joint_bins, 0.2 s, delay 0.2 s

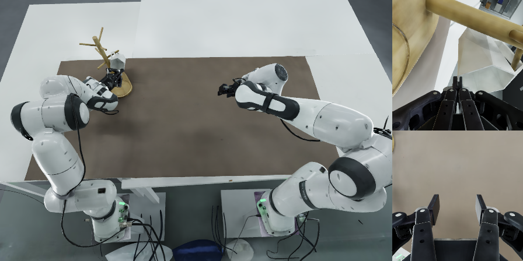R joints 37 -21 -13 -146 31 154 0, 471 -167 206, 32 49 -81, 9 -87 -49, 50. L joints -2 22 0 -120 -137 131 41, 734 390 95, 88 -43 -20, 34 28 90, 3. Camera -183 -6 1118, 45 -2 -89, -3 -100 0

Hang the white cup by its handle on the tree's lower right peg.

128 128 128 128 128 128 128 144 128 128 128 128 128 128 128 86
